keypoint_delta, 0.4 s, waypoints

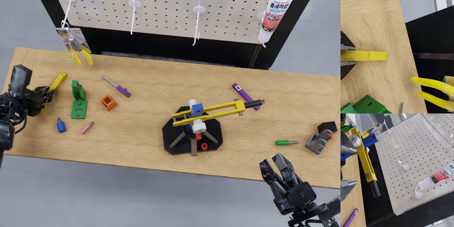R 251 833 192, -46 2 89, 80 44 40, 42. L -397 1020 467, 32 71 63, 89 0 -45, 16. Camera 1164, 0 93 36, 100 0 0

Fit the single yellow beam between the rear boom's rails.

R500500500496498498504502502 L502455501484500507514500492
